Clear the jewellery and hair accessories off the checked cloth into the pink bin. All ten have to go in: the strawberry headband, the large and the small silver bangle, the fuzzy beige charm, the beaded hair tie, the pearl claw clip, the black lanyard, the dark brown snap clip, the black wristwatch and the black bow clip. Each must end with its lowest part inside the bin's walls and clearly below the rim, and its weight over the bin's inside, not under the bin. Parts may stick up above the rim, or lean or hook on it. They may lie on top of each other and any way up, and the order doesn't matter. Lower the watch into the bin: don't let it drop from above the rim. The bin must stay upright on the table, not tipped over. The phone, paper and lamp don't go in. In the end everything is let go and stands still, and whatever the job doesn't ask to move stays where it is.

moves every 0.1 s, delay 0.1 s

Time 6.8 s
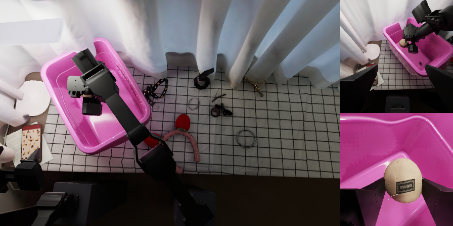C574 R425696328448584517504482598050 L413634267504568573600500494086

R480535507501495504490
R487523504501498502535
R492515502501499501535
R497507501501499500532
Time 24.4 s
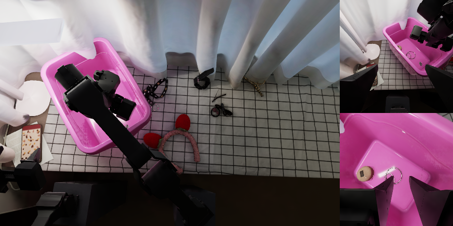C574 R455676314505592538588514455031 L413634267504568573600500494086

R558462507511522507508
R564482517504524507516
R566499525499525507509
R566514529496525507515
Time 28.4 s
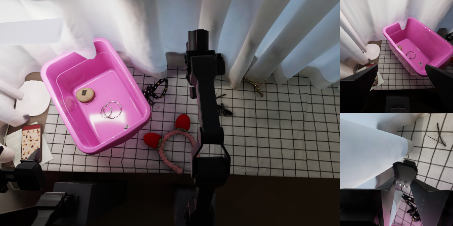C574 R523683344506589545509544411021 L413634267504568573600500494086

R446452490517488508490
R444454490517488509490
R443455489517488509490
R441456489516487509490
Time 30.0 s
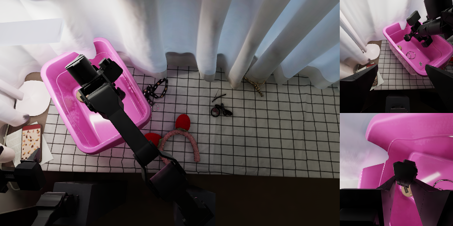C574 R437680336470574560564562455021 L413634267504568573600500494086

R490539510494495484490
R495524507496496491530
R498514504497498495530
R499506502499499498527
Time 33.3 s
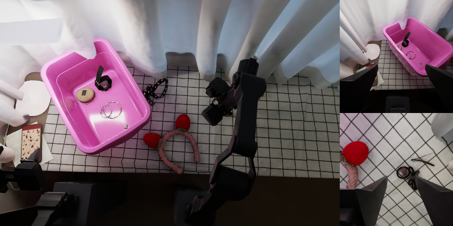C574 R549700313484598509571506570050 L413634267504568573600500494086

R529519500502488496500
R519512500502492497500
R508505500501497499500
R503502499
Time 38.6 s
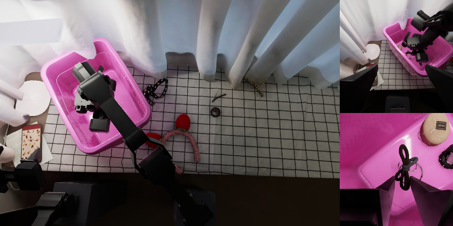C574 R441701308480598496507506600023 L413634267504568573600500494086

R496527495500497500524
R498517497501498500524
R499507498501499500523
hold
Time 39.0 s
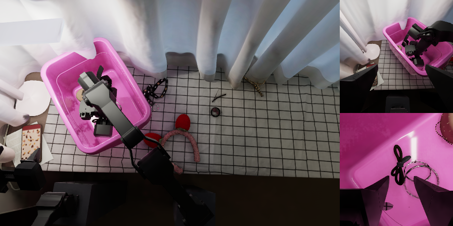C574 R440711306480598493503507600044 L413634267504568573600500494086

hold
hold
hold
R501491502499501501500
R502482504499503501500
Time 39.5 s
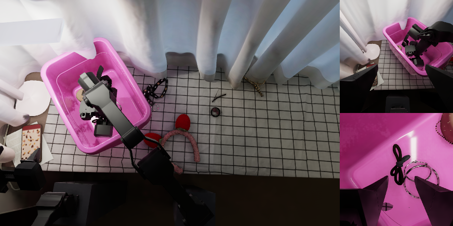C574 R440711306480598494503507600047 L413634267504568573600500494086

R504460505502507499500
R507445506505509497500
R518433505509516497500
R528434504511522497500
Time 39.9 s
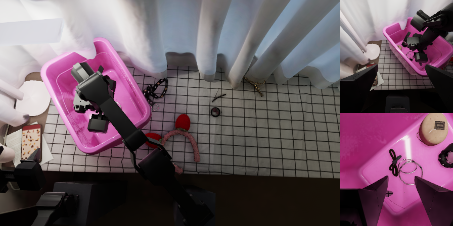C574 R441698309481598498511504599047 L413634267504568573600500494086

R541441505509528500500
R550447506506531503500
R560458508503535506500
R564466509501537507500
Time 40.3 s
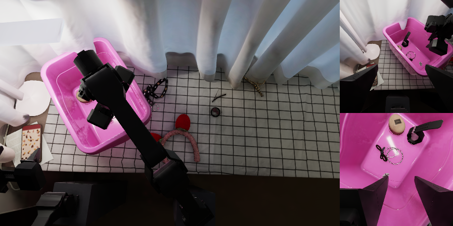C574 R456673311485597516544492589047 L413634267504568573600500494086

R570482511498538507500
R572495512497540508500
R571514511495540506500
R568524511495539505500
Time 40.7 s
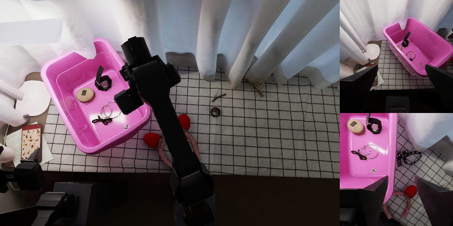C574 R484664315488596524585497553047 L413634267504568573600500494086

R564536510494537503500
R562541508494537502500
R560546507495536501500
R558547507496535500500
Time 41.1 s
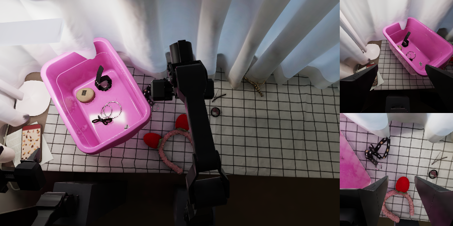C574 R513679318498598520600503496047 L413634267504568573600500494086

R556549506496534500500
R555549505497534500500
R549544504498530501500
R542539504499526501500
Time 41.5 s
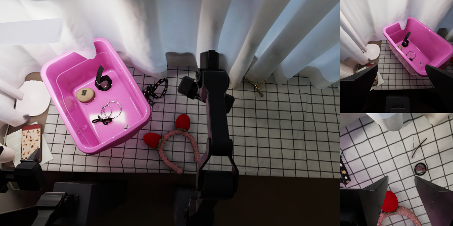C574 R535698320507599514587501450047 L413634267504568573600500494086

R529525502500518500500
R518517501500511499500
R507507501500505500500
R502503501
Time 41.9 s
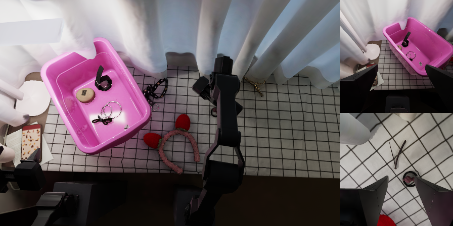C574 R545707320510599512574500432047 L413634267504568573600500494086

hold
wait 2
R502508514
R505518527
R510520526501500501500
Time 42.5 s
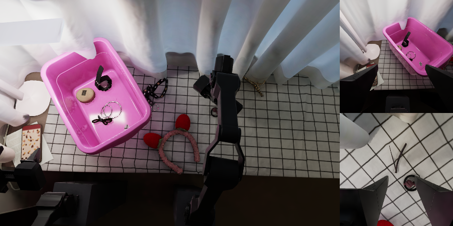C574 R547710324511599511573500432047 L413634267504568573600500494086

R512517518
R508512509
R503508504
R501504501500500499460
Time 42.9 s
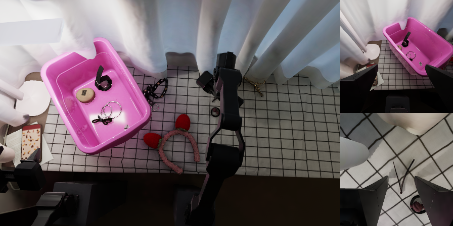C574 R550716330509599512572502431047 L413634267504568573600500494086

R501502500500500500460
R500502500500500500468
R500502500500500500489
R500502499
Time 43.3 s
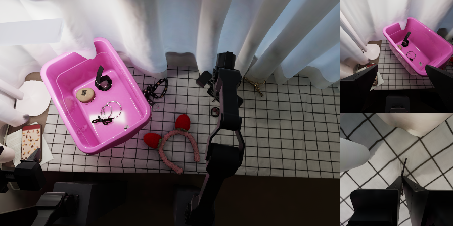C574 R550717330510599513573502431001 L413634267504568573600500494086

R500502499
R499502499
R499502499
R500502499
R500502499
R500502499
R500502499
R500502499
R498496498
R496490497500499500499
R487476496501497500499
R479463496503496499499
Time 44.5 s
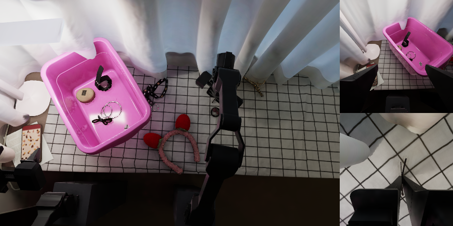C574 R549715329510599512573501432001 L413634267504568573600500494086

R466454493504495499499
R458452490504494499499
R451451488505493500499
R449452488505493500499
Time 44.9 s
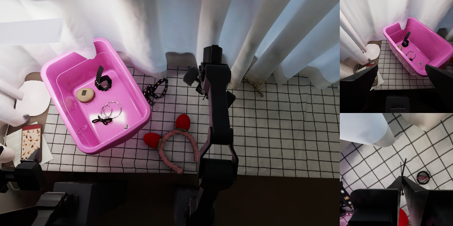C574 R537699327510598517578503437001 L413634267504568573600500494086

R448454487506493500499
R447454487507492500499
R445456487507492500499
R444458487507492500499
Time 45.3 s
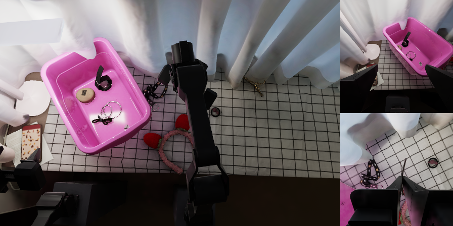C574 R516681323508596526584508446001 L413634267504568573600500494086

R442463486508492500499
R440466485509492500499
R436478486508492498499
R433489486507493497499
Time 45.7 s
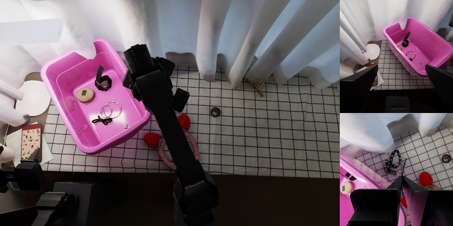C574 R489665317504592538591512459001 L413634267504568573600500494086

R433507489504494497499
R434519492502495497499
R443535499496496498499
R449545503491498500499
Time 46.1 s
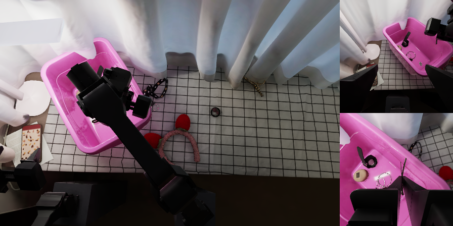C574 R463669313505590543594509468001 L413634267504568573600500494086

R460553509488500502499
R465557510486500504499
R473558510485500506499
R479557510485500508499
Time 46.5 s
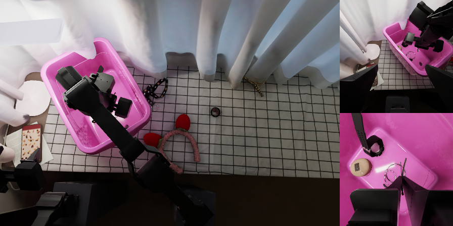C574 R448688315503596529594507468001 L413634267504568573600500494086

R486547508488499507499
R491539506490499506499
R495525504494499504523
R497515503496500503523
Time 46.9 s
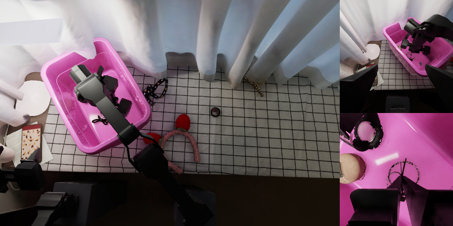C574 R443710318494599510593509466003 L413634267504568573600500494086

R499506501498500502519
hold
hold
R500498500
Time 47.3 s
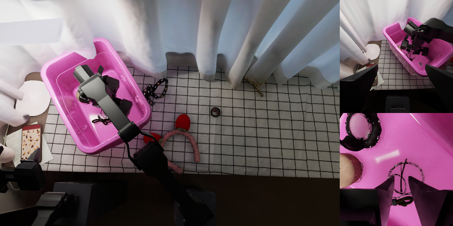C574 R442713318492599507593510465025 L413634267504568573600500494086

hold
hold
R501491499502500498500
R502483498504501497500
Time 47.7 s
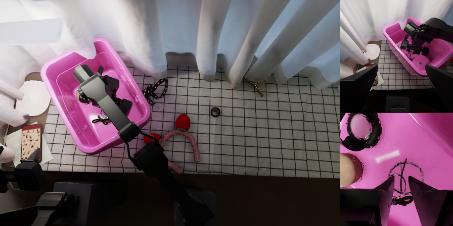C574 R442712318492599508593510465025 L413634267504568573600500494086

R507462494509501495500
R512447490513502493500
R523438487513500492500
R530437487511497492500
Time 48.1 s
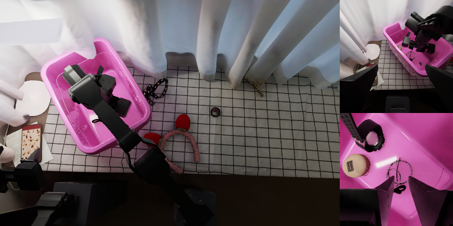C574 R445696316500598521594507466025 L413634267504568573600500494086

R541441487509496494508
R546445486508496497508
R555456489506496499515
R561462493504495500508
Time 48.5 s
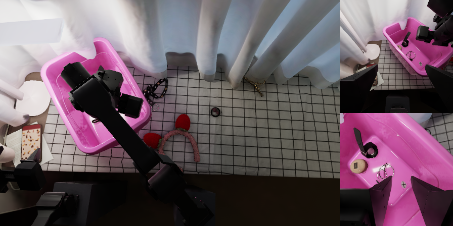C574 R462672311504594533596505472035 L413634267504568573600500494086

R568481499501496500515
R571496503498496501508
R570516505495496500515
R566527504494495499507
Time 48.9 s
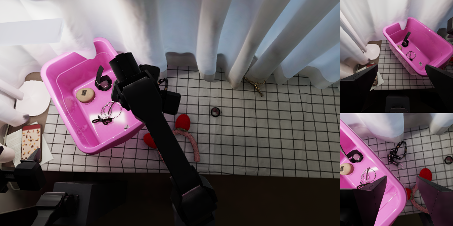C574 R489666311501595532597507478054 L413634267504568573600500494086

R562538503493495498505
R560542504494496499500
R559544503494496499500
R558545503495495498500
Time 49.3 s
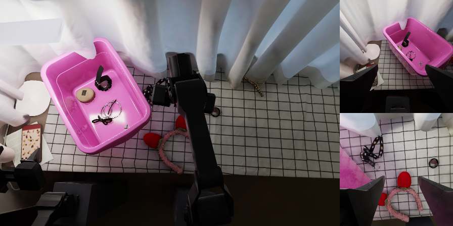C574 R515680312500597523598504483060 L413634267504568573600500494086

R557546502495495498500
R556548502495495499500
R549542502496496499500
R542536502498497499500
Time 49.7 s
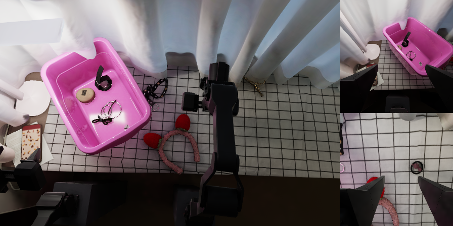C574 R537698312499599517599502489060 L413634267504568573600500494086

R528524501499498499500
R518516500
R507506500
R502502500
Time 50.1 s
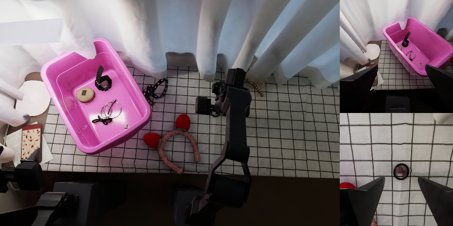C574 R548707312500599515600502491060 L413634267504568573600500494086

hold
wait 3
R500509501
R500518501499499499500
R500521501
